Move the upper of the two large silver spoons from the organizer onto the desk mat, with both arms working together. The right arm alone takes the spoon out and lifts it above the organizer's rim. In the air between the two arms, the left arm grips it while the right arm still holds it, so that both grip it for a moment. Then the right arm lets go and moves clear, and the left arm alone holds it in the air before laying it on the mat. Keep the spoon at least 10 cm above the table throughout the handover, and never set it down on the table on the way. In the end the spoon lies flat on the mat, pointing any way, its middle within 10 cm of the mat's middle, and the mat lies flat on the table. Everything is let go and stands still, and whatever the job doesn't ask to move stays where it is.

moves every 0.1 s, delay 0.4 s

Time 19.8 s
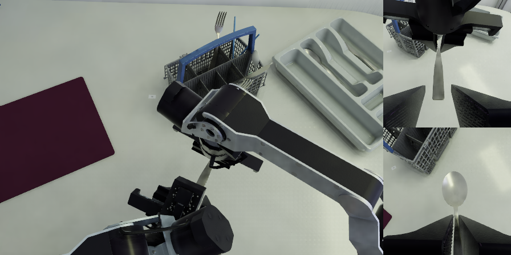C563 R510662321507597525588505454007 L499653298527572564591502459033

L500503501
L500502501500500500467
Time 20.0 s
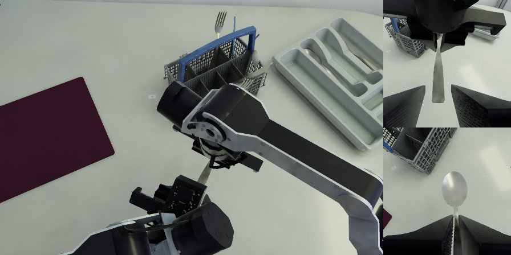C563 R510662321507597525588505454007 L500654299527572564591502459033

L500502501500500500467
L500501501500500500481
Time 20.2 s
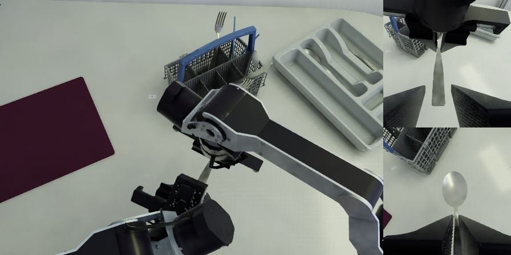C563 R510662321507597525588505454007 L500654299526572564591503459033

L500501501500500500486
L500501500500500500486
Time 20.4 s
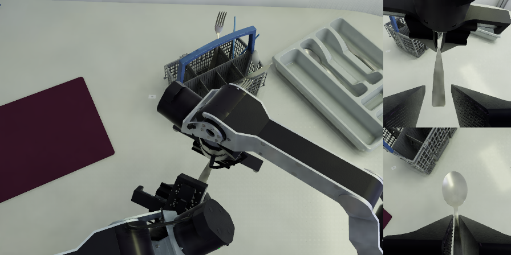C563 R510662321507597525588505454007 L500655299526572564591503459019

L500501500500500500486
hold
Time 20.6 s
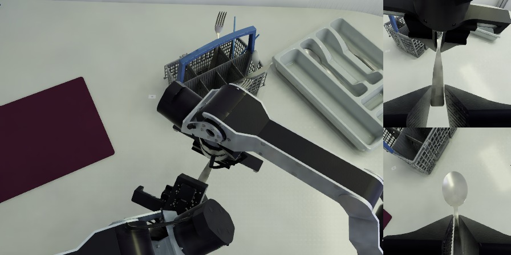C563 R510662321507597525588505453007 L500655299527572564591502459015

hold
hold
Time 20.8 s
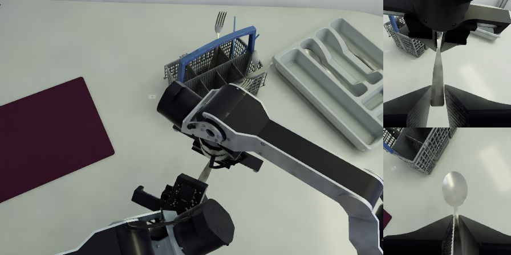C563 R510662321508597525588505453007 L500655299527572564591502459015

hold
R499500500500500500528
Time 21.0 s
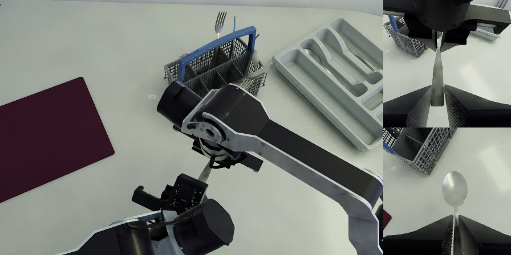C563 R510662321508597525588505453007 L500655299527572564591502459015

R499500500500500500528
R500500500500500500521
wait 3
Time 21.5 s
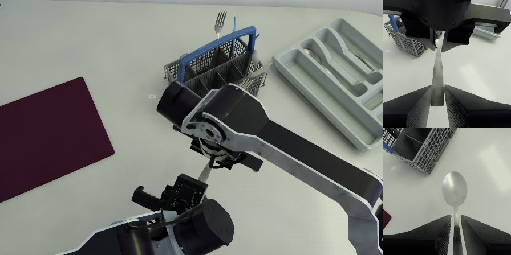C563 R510662321508597525588505454031 L500655299526572564591503459015

hold
R502491500500500500508
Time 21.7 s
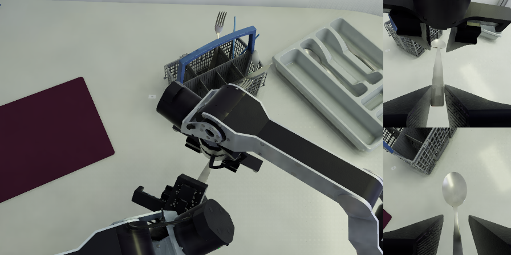C563 R510662321507597525588505454034 L500655299526572564591503459015

R504482500500500500508
R515478502500495499513
R524479503500490499509
R534484502500489499512
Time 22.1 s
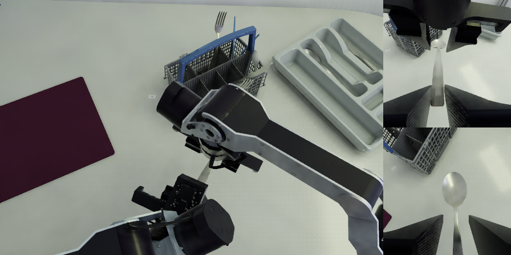C563 R510662321508597524588504454037 L500655299526572564591503459015

R538488499500488498508
R539493498500489498513
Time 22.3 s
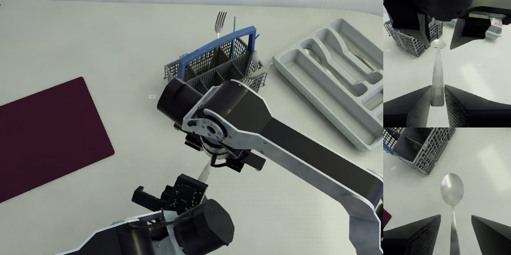C563 R511658320508597524590503457045 L500655299526572564591503459015

R539496498500491499509
R537498498500494499513
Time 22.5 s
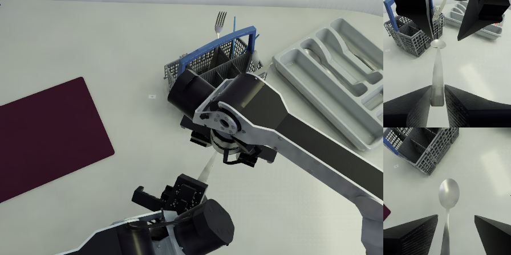C563 R517654321507597525594502466052 L500655299526572564591503459015

R532498498500496499509
R525499498500497500505
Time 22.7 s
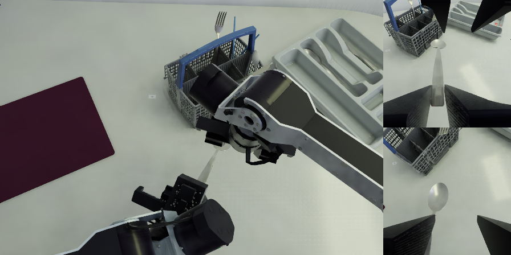C563 R524653321506597525597500475060 L500655299526572564591503459015

R515500500
R513500500500500500508
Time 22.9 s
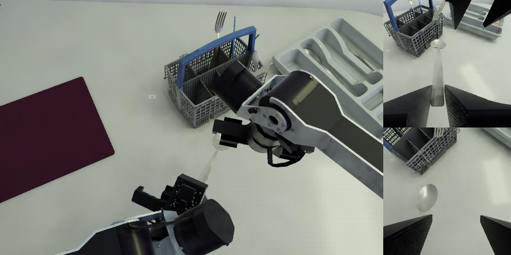C563 R532652321505597525598499481070 L500655299526572564591503459015

R512500500500499500508
R513500500500500500505
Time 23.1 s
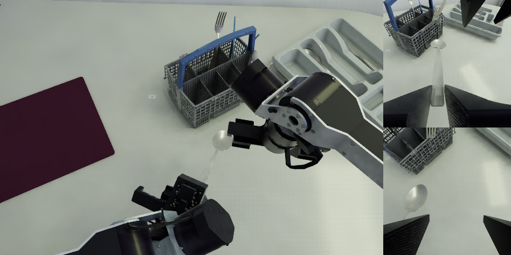C563 R536652320505597525599499484072 L500655299526572564591503459015

R511500500
R510500500
